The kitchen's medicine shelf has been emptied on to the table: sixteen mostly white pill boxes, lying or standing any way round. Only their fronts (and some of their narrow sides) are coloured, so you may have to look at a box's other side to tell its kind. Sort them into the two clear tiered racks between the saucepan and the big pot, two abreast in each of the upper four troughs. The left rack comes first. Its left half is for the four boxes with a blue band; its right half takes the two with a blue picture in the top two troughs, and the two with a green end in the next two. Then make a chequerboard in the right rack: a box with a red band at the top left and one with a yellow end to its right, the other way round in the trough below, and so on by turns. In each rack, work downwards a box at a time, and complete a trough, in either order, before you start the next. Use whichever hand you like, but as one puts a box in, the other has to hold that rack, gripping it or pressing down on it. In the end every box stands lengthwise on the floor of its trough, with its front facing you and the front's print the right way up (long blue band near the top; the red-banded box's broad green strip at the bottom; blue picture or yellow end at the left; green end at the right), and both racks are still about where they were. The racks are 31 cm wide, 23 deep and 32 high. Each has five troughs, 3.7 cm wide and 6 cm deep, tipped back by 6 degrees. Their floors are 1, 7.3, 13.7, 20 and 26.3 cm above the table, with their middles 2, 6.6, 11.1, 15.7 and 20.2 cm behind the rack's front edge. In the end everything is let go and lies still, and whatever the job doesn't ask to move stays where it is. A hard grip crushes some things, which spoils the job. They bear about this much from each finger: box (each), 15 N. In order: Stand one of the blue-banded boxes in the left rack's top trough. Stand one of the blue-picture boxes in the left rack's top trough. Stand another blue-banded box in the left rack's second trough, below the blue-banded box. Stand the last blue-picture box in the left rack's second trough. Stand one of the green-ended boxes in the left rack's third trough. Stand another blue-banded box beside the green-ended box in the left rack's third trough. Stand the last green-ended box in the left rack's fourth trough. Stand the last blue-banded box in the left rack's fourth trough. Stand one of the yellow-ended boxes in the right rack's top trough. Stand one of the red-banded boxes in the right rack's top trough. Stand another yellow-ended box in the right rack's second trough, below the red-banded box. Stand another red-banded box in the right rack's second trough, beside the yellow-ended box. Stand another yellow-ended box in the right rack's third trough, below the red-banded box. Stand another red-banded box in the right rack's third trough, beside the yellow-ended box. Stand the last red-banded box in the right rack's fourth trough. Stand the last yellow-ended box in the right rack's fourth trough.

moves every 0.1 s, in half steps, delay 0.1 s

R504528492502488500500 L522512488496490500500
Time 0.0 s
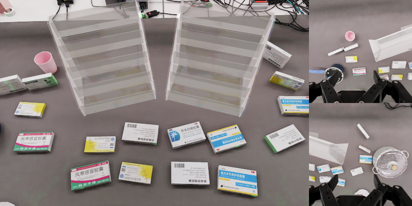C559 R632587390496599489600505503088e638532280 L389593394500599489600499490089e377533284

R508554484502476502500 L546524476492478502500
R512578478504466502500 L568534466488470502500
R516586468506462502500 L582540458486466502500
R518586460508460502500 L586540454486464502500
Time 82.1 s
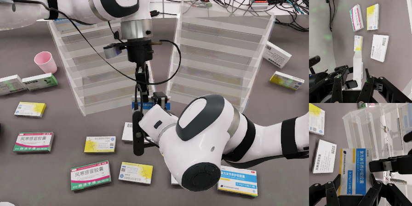C559 R499653340475561575502423563074e604538273 L493647342508576436500564577050e409554305

R490488506
R490492502
R490494500
R490496500
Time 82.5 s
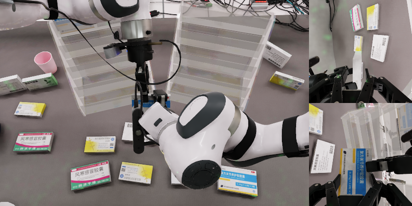C559 R499652340475561575502422563074e604537273 L493647342508576436500564577050e409554305

R490496500
R492496500
R496498500
hold
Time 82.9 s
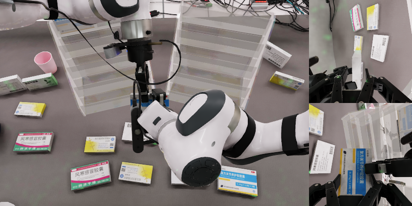C559 R498651341474561575500423563074e604537274 L493647342508576436500564577050e409554305

R500502496
R500502496
R500502496
hold
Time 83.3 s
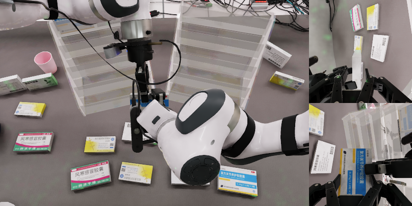C559 R498651340474562574500423564074e604537273 L493647342508576436500564577050e409554305

hold
hold
hold
L500500500498502496468
L500500500496506494468
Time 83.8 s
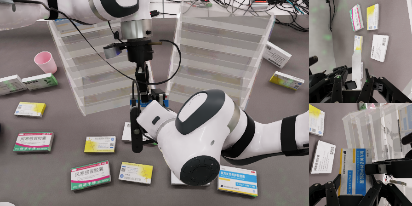C559 R498651340474562574500423564074e604537273 L493647342508576436501564577048e409554305

L500500500496506494470
L502500498496504496488
L502500496
L502500496
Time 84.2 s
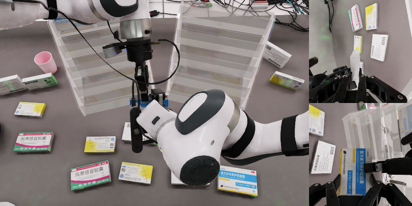C559 R498651340474562574500423564074e604537273 L493647342509576436503564577019e409554305

L502500496
L502500496
L502500496
hold
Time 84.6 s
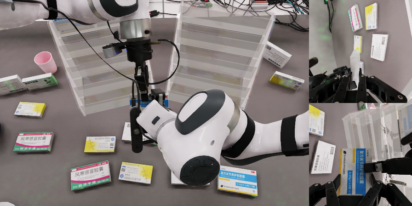C559 R498651340474562574500423564074e604537273 L493647342509576435504565576019e409554306

hold
hold
hold
hold
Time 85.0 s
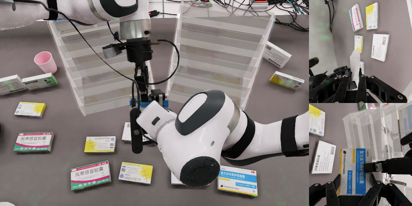C559 R498651340474562574500423564074e604537273 L493647342509575434504565576019e409555306

hold
hold
hold
hold
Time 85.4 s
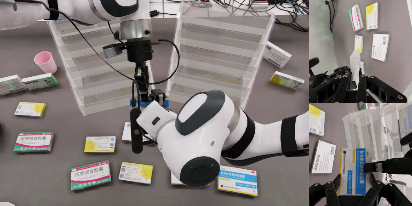C559 R498651340474562574500423564074e604537273 L493647342509575434504566575019e409555306

hold
hold
R500500502500500500515
R500500502500500500515
R500500502500500500514
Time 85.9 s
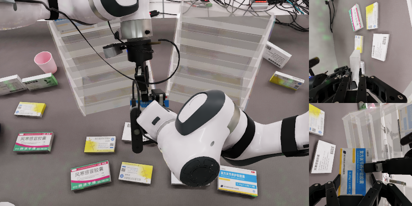C559 R498651340475562574500423564080e604537273 L493647342509575434505566575019e409555306

R496500498 L500502504
R496500494 L498502508
R494500494 L498502508
R494500494 L498502508
R494500494 L498502508
R496500494 L498502506
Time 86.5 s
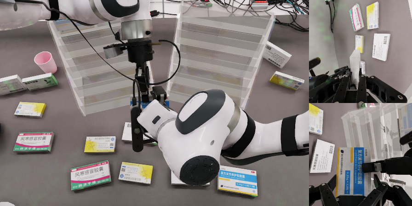C559 R498651341475562575500423564088e604537273 L493647341508574434505566575019e409555306

R496500496 L500502506
hold
R502492490
R506484480
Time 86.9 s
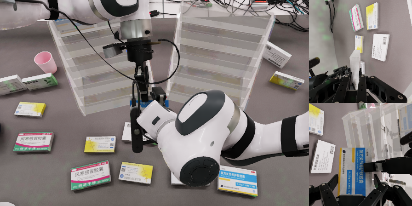C559 R498651340475562574500423564088e605537273 L493647342509575434504566575019e409555306

R510474470 L490508522506498502500
R516466464498498498500 L476512542510498502500
R524480484494490490500 L460498556520496504500
R530498506490482482500 L444480560526496506500
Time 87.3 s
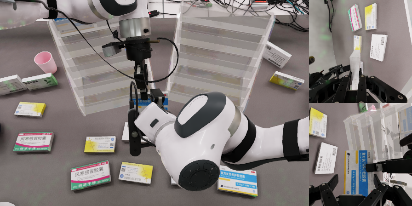C559 R497649337474563573498424565088e606537273 L492648346510576436502564577019e409555306

R530518528488478480500 L432460558528498508500
R528530544486480480500 L424442552528498508500
R522538548486480482500 L418436546528498508500
R514532532490486488500 L434454526520500506500
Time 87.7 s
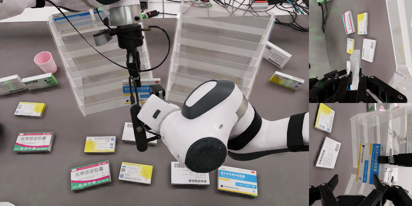C559 R500651341473570566484429568088e607536274 L485641357510584446499554584019e406551304

R504538530490486488500 L432458522520500506500
R498540532488484488500 L428462524522500508500
R492544540486482486500 L422458532524498508500
R492552556484476484500 L418452536528496508500
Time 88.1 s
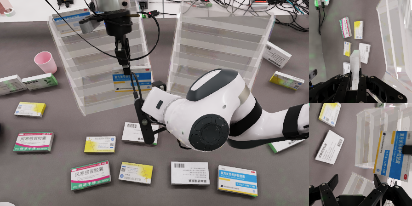C559 R501655345473575560474434571088e607538278 L478635362510588453496547588019e402546300

R492560568484472482500 L414450538530496508500
R490566572482468482500 L412450538534496508500
R490570574482468482500 L412452536534494508500
R486574570480466484500 L412456536534494508500
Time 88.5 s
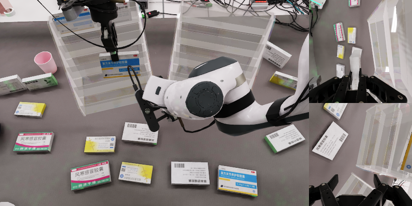C559 R502663355474583549457444571088e604542287 L468627371510594467491534594019e397541295

R484574564480466486500 L412460536534494510500
R482576560480464488500 L410464536534492510500
R482576558482464488500 L412468538534492508500
R482576548482464490500 L410470538534492508500
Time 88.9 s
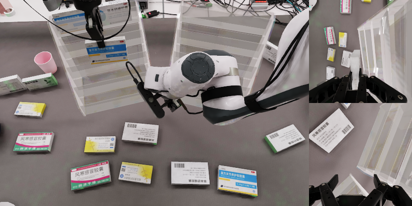C559 R502673365474589536440455567088e603550299 L458620379509598483486518597019e392537288

R484576540482464490500 L408472538534492508500
R488568526484470492500 L408474538534492508500
R488558514486476494500 L410476538534494508500
R490540506490486496500 L432486520526496506500
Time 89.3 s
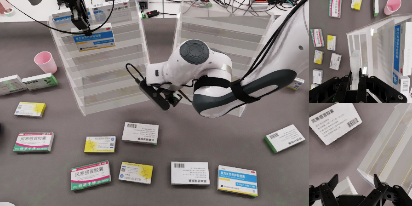C559 R501683370472593524428463559088e605558310 L447616388507600499481503598019e388533283

R490522500494494496500 L436490518524496506500
R492510498 L440494518522496506500
R496502496 L442494520522498506500
L452494510516498506500
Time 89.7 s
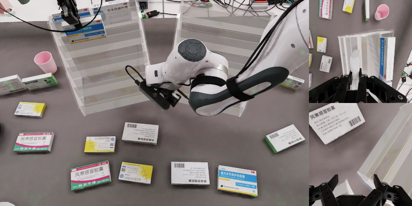C559 R500686370472593522427464558088e605561313 L440615394507599509478493597019e385532279

R502504498 L458498506516498506500
R502504498 L462502504514500506500
L464506504514500506500
L466506502514500506500
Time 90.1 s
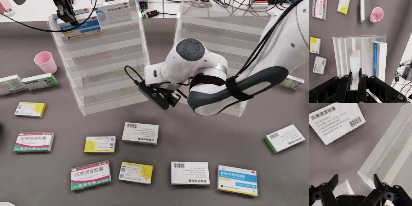C559 R500686370473594522426466558088e605561313 L437615397507599514476488596019e384531278

L466504502512500506500
L468504500512500506500
L468502500512500506500
L470500498512500506500
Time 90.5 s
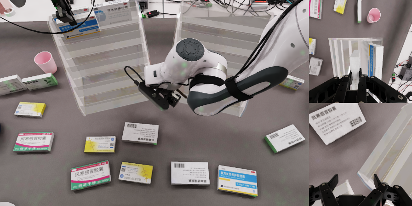C559 R500686370473594521426466558088e605561313 L435617399506598518475484596019e383531278

L474498494510500506500
L476496490508502506500
L478496488506502506500
L480496488506502506500
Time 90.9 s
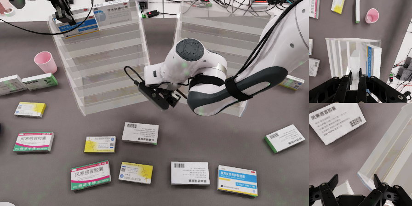C559 R500686370473594521426466558088e605561313 L434617400506598520475483595019e383531277

L480496488506502506500
L480496488506502506500
L484494488504502504500
L488496488
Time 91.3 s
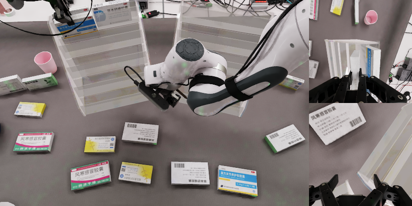C559 R500686370473594521426466558088e605561313 L433617400505598521476481595019e383531276

L494496492
hold
hold
L504504504
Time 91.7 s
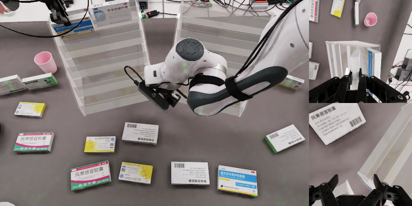C559 R500686370473594521426466558088e605561313 L431616398504597522476480595019e381530274

L504504506
L504502506
L504502506
L504502506
L504502506
L502502506
L502502506
L502502506
L502500506
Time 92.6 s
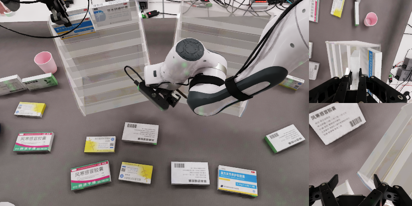C559 R500686370473594521426466558088e605561313 L431617398504598522476480595019e382530274

L502498504
L502498504
hold
hold
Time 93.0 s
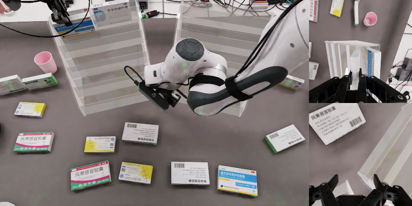C559 R500686370473594521426466558088e605561313 L432616399504597522476480595019e382530275

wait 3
R500506500
R500512500
R500516500
R500518502
